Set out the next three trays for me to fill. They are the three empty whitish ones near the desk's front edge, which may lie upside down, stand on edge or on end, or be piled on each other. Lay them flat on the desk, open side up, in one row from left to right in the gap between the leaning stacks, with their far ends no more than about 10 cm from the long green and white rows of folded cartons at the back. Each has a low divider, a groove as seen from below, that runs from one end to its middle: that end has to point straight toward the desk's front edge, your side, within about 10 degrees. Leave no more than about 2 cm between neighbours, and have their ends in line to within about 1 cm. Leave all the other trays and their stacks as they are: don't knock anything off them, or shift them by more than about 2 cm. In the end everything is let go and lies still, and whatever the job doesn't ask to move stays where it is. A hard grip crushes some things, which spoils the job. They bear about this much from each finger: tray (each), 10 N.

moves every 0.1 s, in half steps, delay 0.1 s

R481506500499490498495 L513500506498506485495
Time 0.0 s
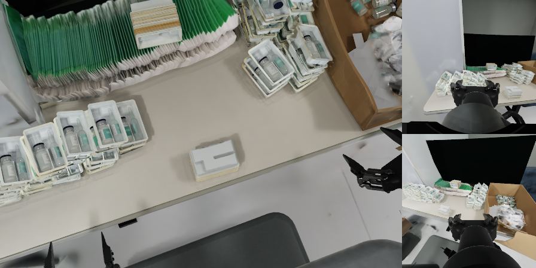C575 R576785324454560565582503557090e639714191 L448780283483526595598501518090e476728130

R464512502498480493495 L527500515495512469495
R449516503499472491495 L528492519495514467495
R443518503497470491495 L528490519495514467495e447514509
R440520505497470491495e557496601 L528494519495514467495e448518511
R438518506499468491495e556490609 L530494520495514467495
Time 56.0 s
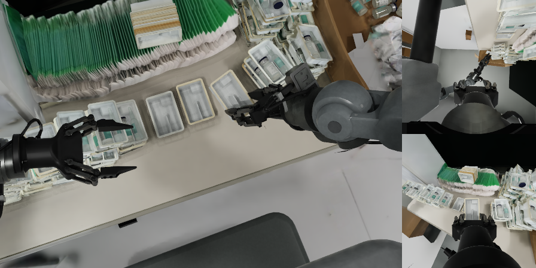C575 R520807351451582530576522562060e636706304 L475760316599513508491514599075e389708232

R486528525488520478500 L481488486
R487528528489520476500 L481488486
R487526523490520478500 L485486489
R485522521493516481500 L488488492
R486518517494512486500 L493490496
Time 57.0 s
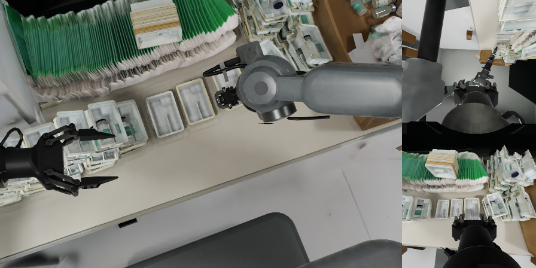C575 R520819359486595526594504535060e612713321 L468757312599513508491514599075e387706226

R498512501498504493500 L498494499
R499512504498506493500 L498494499
R495510503497504495500 L498496499
R496504501
R499502498
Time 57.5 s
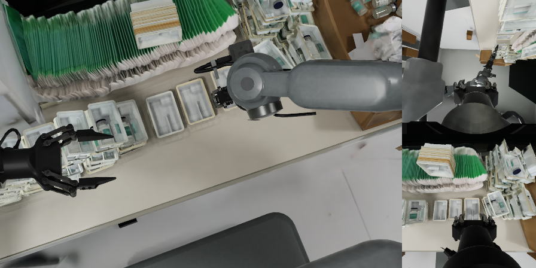C575 R519821359491597525595501531060e607713324 L467757312599513508491514599075e387706226

hold
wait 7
R494514505
R491526510
R493530508500498500500
R496518505
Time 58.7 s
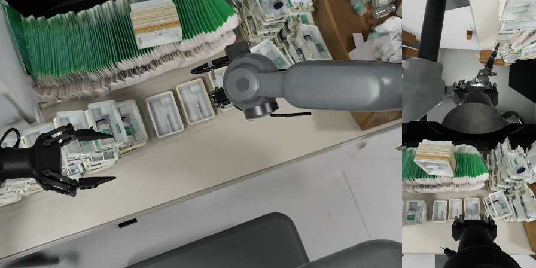C575 R518825360491597525595500532060e605714324 L467756312599512508491514599075e387706226

R499514502
R497514503
R499516502
R499516502
R499514502
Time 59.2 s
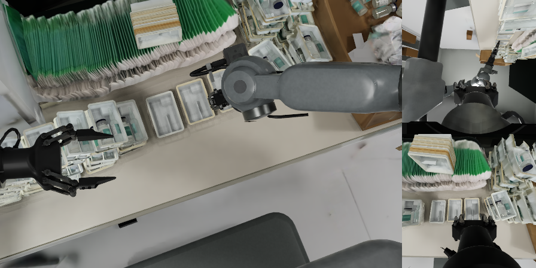C575 R518828360491597524595500532060e604716324 L467756312599512508491514599075e387706226

R499512502
R499512502
R499508502500500500506
R499504502500500500506
hold
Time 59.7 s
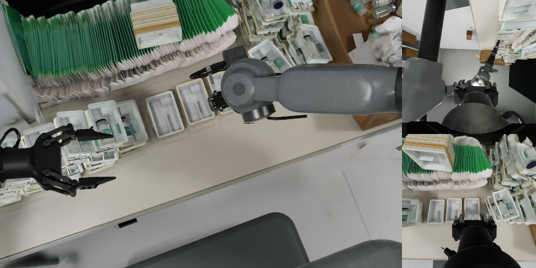C575 R518831360492597524595500532062e603717324 L467756312599512508491514599075e387706226

hold
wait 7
R501476498
R502450494
R504420487
R508402481
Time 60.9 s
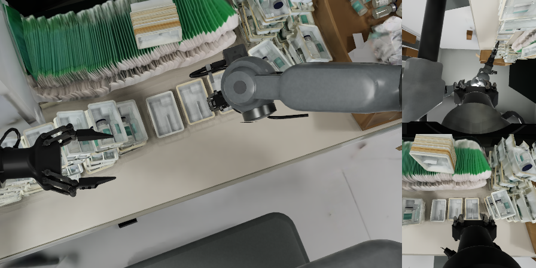C575 R518825359492597524595500532065e605714324 L467756312599512508491514599075e387706226

R512398468
R514400460
R514414460
R512426466
R507458483e516472496
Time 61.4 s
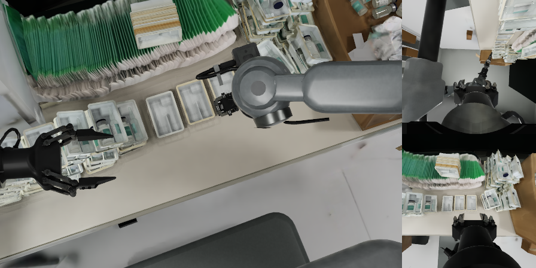C575 R521803349492597524595500533065e613706322 L467756312599512508491514599075e387706226

R502482499e504482499
R503496503
hold
hold
hold
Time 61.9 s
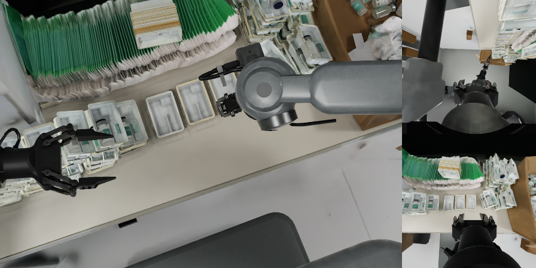C575 R522799348491597525595500533065e614703322 L467756312599512508491514599075e387706226

hold
hold
hold
hold
hold
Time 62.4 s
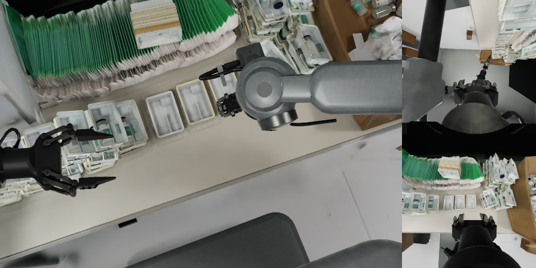C575 R522799348491597524595500533065e615703322 L467756312599512508491514599075e387706226

hold
hold
hold
hold
hold
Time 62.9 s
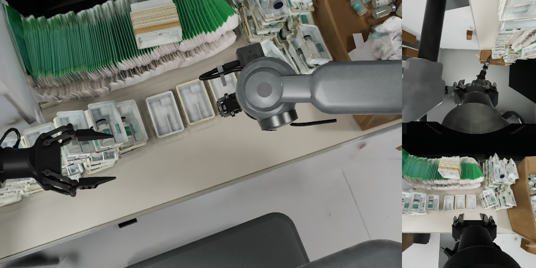C575 R522799348491597524595500533065e615703322 L467756312599512508491514599075e387706226

done
